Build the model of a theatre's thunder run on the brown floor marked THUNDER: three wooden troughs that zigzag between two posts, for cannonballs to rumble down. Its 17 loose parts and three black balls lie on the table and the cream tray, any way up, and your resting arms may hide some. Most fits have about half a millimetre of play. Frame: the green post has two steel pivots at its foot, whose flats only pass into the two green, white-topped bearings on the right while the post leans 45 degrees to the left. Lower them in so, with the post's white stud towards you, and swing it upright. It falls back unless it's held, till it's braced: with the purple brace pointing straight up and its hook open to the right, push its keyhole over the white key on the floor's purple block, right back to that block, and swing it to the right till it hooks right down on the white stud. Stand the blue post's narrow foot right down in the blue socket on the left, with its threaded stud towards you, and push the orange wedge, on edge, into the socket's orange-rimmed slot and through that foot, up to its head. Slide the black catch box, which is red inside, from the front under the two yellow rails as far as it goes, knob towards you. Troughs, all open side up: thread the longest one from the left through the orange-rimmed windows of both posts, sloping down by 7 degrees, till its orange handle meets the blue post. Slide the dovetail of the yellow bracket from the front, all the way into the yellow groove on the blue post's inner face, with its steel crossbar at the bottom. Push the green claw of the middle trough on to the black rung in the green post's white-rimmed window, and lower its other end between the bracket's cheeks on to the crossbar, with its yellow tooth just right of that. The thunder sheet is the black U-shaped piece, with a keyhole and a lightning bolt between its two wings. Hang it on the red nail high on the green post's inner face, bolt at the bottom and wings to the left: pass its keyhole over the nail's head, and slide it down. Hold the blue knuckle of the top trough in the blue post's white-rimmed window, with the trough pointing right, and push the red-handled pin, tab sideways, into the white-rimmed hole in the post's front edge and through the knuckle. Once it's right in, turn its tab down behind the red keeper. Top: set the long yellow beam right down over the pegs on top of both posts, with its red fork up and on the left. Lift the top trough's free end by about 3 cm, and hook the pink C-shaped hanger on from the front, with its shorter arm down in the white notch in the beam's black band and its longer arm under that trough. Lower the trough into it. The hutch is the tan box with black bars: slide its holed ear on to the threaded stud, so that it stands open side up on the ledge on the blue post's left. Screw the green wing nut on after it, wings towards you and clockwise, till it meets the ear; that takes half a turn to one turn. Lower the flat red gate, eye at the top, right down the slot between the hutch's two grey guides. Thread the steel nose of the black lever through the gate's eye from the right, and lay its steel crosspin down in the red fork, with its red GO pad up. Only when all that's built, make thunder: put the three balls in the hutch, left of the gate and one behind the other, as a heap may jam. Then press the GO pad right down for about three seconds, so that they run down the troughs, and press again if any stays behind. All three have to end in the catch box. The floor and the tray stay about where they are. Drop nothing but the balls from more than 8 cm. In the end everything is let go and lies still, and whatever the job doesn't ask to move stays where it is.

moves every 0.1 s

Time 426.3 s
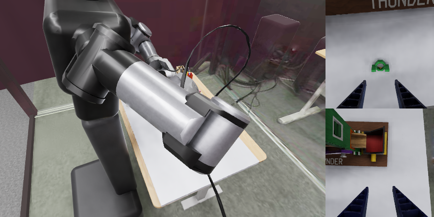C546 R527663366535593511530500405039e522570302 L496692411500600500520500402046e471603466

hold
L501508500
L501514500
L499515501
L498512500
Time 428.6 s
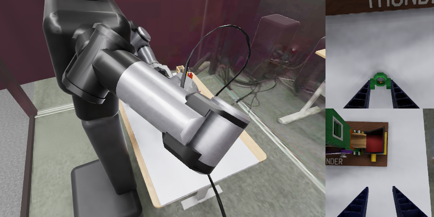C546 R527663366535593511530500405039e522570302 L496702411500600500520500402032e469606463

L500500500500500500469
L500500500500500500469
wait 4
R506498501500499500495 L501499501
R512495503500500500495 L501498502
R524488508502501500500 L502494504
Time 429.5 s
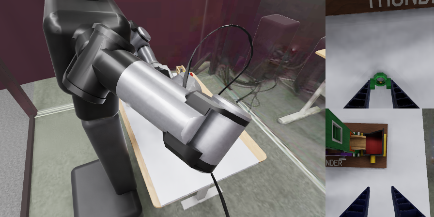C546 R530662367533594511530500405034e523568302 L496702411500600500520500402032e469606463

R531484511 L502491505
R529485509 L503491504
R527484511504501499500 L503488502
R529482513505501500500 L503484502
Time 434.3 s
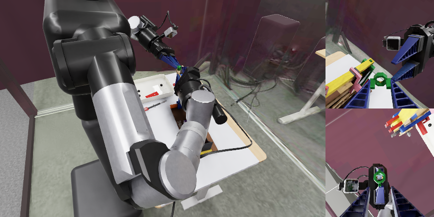C546 R518613414496520598452585480034e497584287 L518614420565520427441452435031e415589503

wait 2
R500502508
R500503514500499500500
R499503514
R500503511
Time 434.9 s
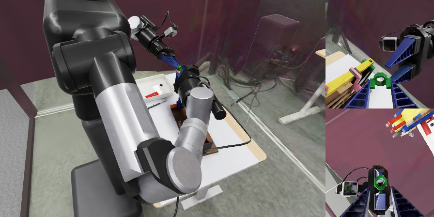C546 R518614418495520598452586480034e500586289 L518614420565519427441452435031e415589503

R500503510
R500503508
R500503507
R500503506
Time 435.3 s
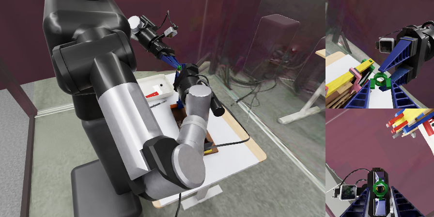C546 R518614421495520598452586480034e502587291 L518614420565519427441452435032e415589503

R500502506
R500502506
R500502504
R500502502
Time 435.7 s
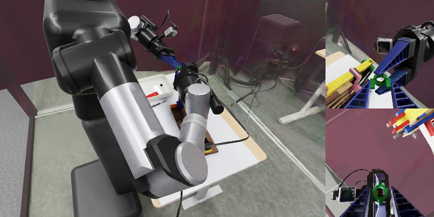C546 R518615423495520598452586480034e503588293 L518614420565519427441452435032e415589503

hold
hold
R501501500499500500466
R501501500499500500466
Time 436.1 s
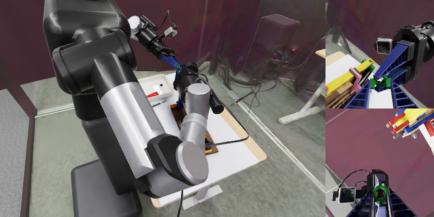C546 R518615424495520598452585480021e504587293 L518614420565519427441452435031e415589503

R500501499499500500479
R500501499500500500480
R500501499500500500480
R500501500500500500480
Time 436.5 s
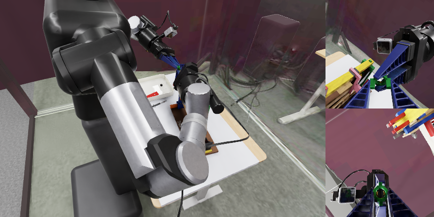C546 R518615424495520598452585480021e504587293 L518614420565519427441452435031e415589503

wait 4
L500500500500500500514
L500500500500500500509
L500500500500500500507
L500501500
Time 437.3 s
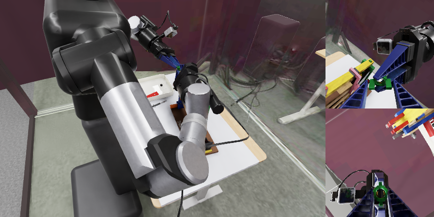C546 R518615423495520598452585480021e504587293 L518614420565519427441452435040e415589503

L500501500
hold
L500501501
hold
hold
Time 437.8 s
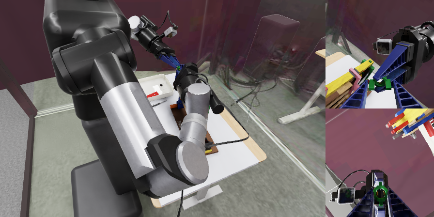C546 R518615424495520598452585480021e504587293 L518614420565519426441452435040e415589503

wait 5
L498499503
L495498506
L490496512
L485494517
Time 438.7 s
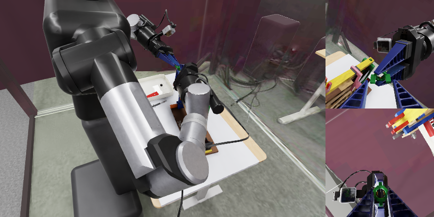C546 R518615424495520598452585480021e504587293 L515613424565519426441452435040e411588503

L491491523502499502500
L498487526504499503500
R500500500500498498490 L507489528507498505500
R500500500501497497490 L512495530510496508500
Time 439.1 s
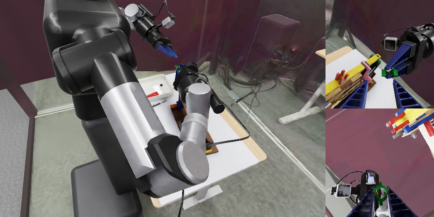C546 R518615424494520598454586479021e504588293 L515609435565529430447452431040e409578506

R501500500503495493490 L512504532513494509500e517447520
R500500500504493491490 L509513531514493510500
R501501499505491489490 L504519530514492510500
R501500500507490487490 L502518529513492509500
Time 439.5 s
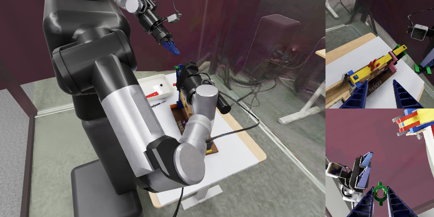C546 R517615424484515598471594481021e503592296 L519615448567550445463459417040e415560512

R503500500504495493490 L500511516508496505500
R502500500504496493490 L500511517508495504500
R500500500506492489490 L500516526511491506500
R501500501505494493490 L499510517508494504500
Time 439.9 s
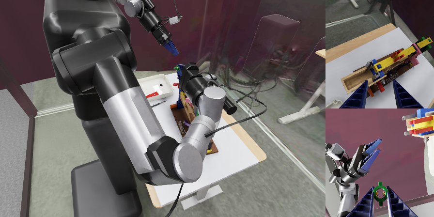C546 R517614424477511597485598485021e504597301 L519620457568561459474468409040e416555512

R502499501505495493490 L499509517508494503500
R500499500507493489490 L499514527512490504500
R502499500505495493490 L499509517508493503500
R502500500505495493490 L499507516507493501500
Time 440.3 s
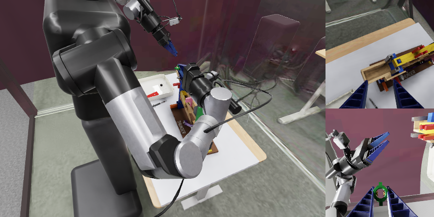C546 R517614424470507595498600493021e505600305 L519625466568569476487479403040e416556512

R500500500508493489490 L500510526510489501500
R501499501509493489490 L498511530512487500500
R501499501508494490490 L499508529512487499500
R501500500506495493490 L498506527512488497500
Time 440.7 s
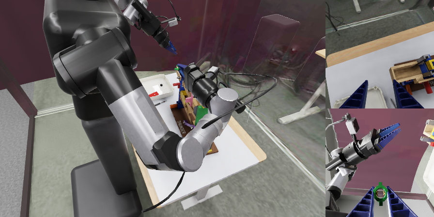C546 R517614424461501592514599505021e506602311 L519629480571570502506497400040e416563512

R501500500504497496490e500506510 L500503526512488495500
L499501524511488493500
L499500522510489492500
R500502499 L499498518510490490500
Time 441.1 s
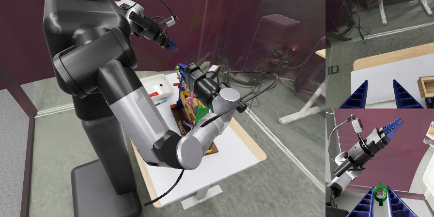C546 R517614424460500591516598508021e506604313 L520628491577558526523512404040e414574509

L500495516510492488500
L500494511509494487500
L500493509508494486500
L500492505507496485500
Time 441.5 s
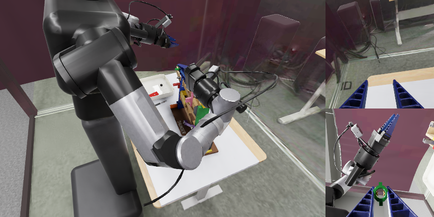C546 R517614424460500591516598508021e506604313 L521623496584536540536519409040e409586504

L500491502507498485500e486517486
L500491496506501484500e485514487
L501490492505503484500
L500492488504505485500
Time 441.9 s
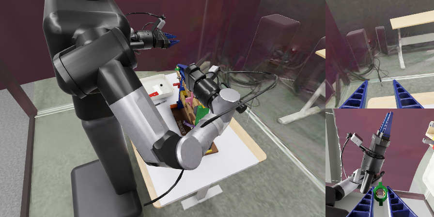C546 R517614424460500591516598507021e506604313 L522617495591510541539517409040e404592498

L500490485504506484500
L499493481503508485500
L499494478502510486500
L497494474502511487500
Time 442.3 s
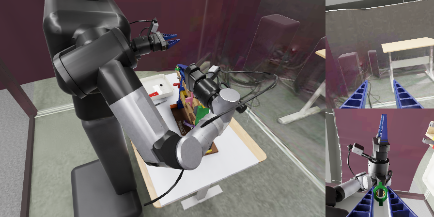C546 R517614424460500591516598507021e506604313 L521612487595487529531512406040e400596493

L496495472502512487500
L496497468502513488500
L496498467502514489500
L495498465501515490500
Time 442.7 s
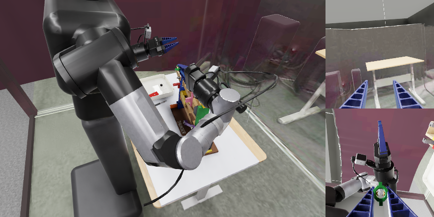C546 R517614424460500591516598507021e506604313 L519609473594469511514509401040e401598493

L494500464501515491500
L496501477501510495500
L496502477501509496500
L493501468500513494500
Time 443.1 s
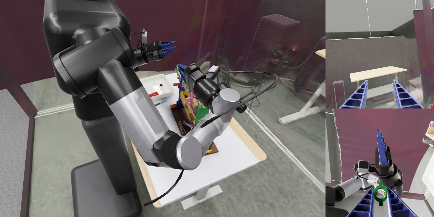C546 R517614424460500591516598507021e506604313 L517609462592460495498509400040e404599493

L494503472500511495500
L495504473501510496500
L493504467501512496500
L493505467500512496500
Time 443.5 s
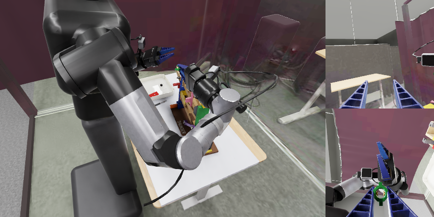C546 R517614424460500591516598507021e506604313 L514611450587454480483510402040e408601493

L494506467500511497500
L494508465501510498500
L494508466500510498500
L497505479500506498500
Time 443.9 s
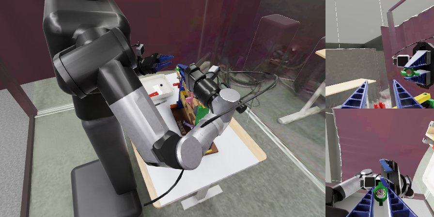C546 R517614424460500591516598507021e506604313 L511614437582452469471511405040e412604491

L499504483501504499500
L498505481501504499500e510505498
L498505481500504499500
L499504485500503500500
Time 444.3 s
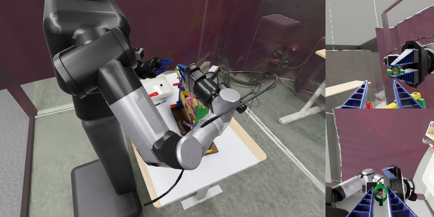C546 R517614424460500591516598507021e506604313 L511616431580451466467512406040e415606489

L499503487500503500500
L499503489
L500503491
L500502492501502499500
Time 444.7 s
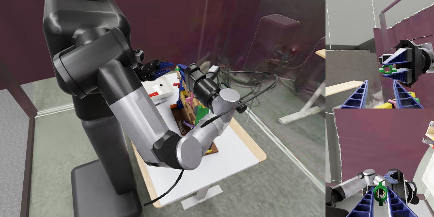C546 R517614424460500591516598507021e506604313 L510617427579451464465512407040e416608488

L500502492
L500502492
L499501492
L499501495
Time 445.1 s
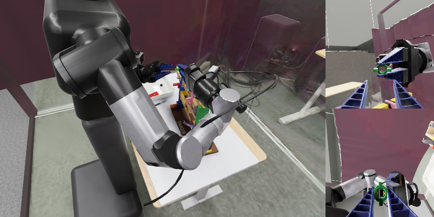C546 R517614424460500591516598507021e506604313 L511617425579450463464512407040e417609487

L499501497
L500501498
L500500498
L499500498
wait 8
L507497497
L512494495
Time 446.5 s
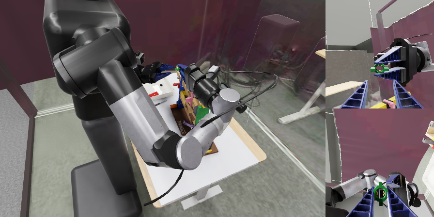C546 R517614424460500591516598507021e506604313 L512617423579451462463513408040e418609487

L512491495
L510492496
L509493497
L508494498
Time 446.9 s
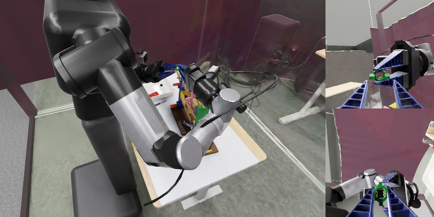C546 R517614424460500591516598507021e506604313 L515615422578451462463513408040e420610486

L507495498
L507495498
L507494498
L506495498
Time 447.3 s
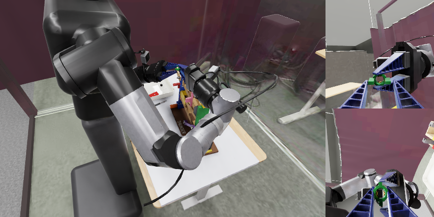C546 R517614424460500591516598507021e506604313 L517614421578451462463513408040e421610486

L504496499
L503498500
L502498501
L502499501
L502499501
L502499501
L502499501
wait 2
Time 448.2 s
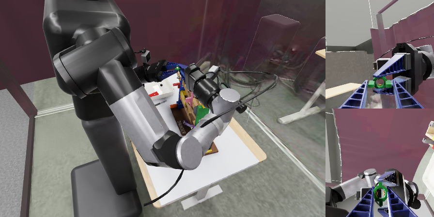C546 R517614424460500591516598507021e506604313 L518613420578451462464513408040e421610486

hold
hold
L500500500500500500460
L500500500500500500460
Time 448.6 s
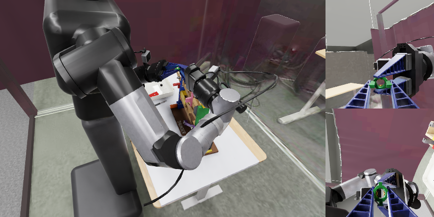C546 R517614424460500591516598507021e506604313 L518613421578450463464512408031e421610486

L500500500500500500469
L500500500500500500469
L500500500500500500469
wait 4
R500500500500500500514
R500500500500500500509
R500500500500500500507
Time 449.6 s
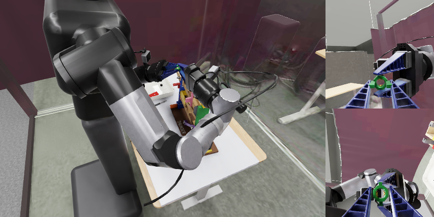C546 R517614424460500591516598507029e506604313 L518613421578450463464512408031e421610486

hold
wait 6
R501500497
R503500494
R507500486
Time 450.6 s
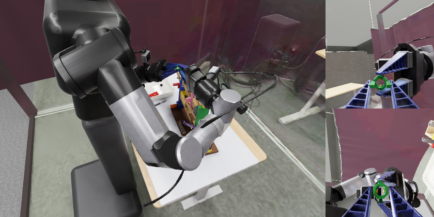C546 R518614422459500591516598508029e506603312 L518613421578450463464512408031e421610486

R510500480
R512505474497502498500
R512509471495503497500
R508515470492503495500 L500503502501499501490
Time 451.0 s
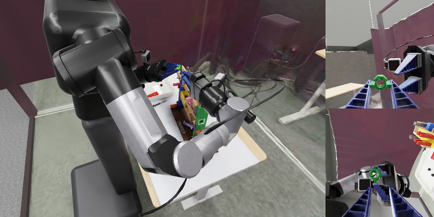C546 R522617412462506592519598502029e505600305 L518613421578451463464513408031e421611485

R505520472490504494500 L499505504502497501490
R502515481492504495500 L499505503501497500490
R500516482492504495500 L498509506502495500490
R499522478491504494500e486492482 L498513509504492500490
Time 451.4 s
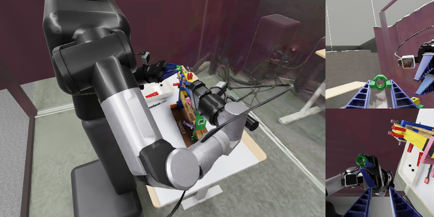C546 R523625403468521593527596488029e501595297 L518616423581452466470516406031e420611484

R499522479491503495500e487493484 L498514509504492501490
R499522480491504495500 L498515510504491501490
R499525478490504493500 L498518513505489501490
R497524479491503494500 L498518513504490502490
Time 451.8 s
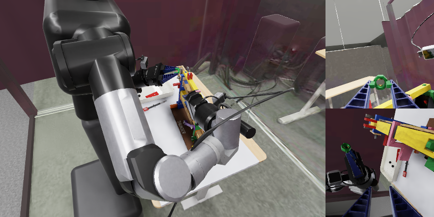C546 R522635394476536590533590473029e496591290 L518622427585455474482522404031e416614480

R498523480491504494500 L498518513505489502490
R498526478490504494500 L497519514506488502490
R497524479490503495500 L497518513505490502490
R499524479490504494500 L497519514505490503490e497504492
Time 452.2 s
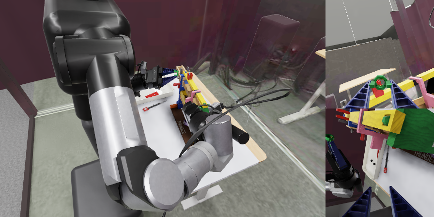C546 R522646385484550585539582459029e491586285 L517629432590458484496529404031e413616475

R500526478489504494500e488490490 L498520514506488503490
R500521481491503495500e490493493 L497518509505491503490
R503518482491503495500 L497518511505491503490
R504518482490504495500 L497517514506490503490
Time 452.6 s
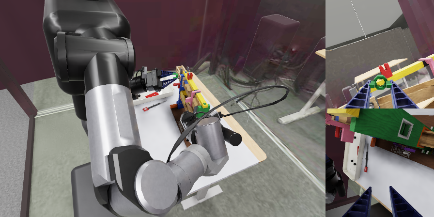C546 R523655377493563577542572445029e488582282 L516636437593463493508537408031e411617471

R502516484492503495500 L497516512505491503490
R500509490495501497500 L498510508502494502490
R502507491495501498500 L498509506502495502490
R504507492495501497500 L498509506503495502490
